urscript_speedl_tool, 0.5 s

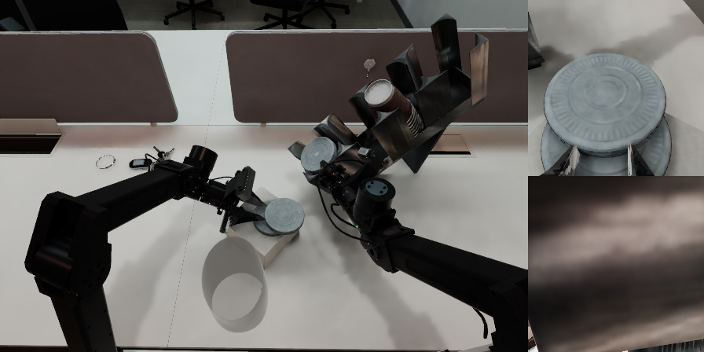R 141 545 445, -34 16 93, 63 77 9, 11. L -15 616 362, 89 42 -14, -15 -1 -99, 35. Camera 733, -1 80 61, 100 1 0

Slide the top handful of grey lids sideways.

speedl(in_tool([0.000, 0.003, 0.001, -0.01, 0.01, 0.00]), a=5) # right
rq_move(186) # right
speedl(in_tool([0.001, 0.000, 0.002, 0.00, 0.00, 0.00]), a=5) # left
rq_move(157) # left
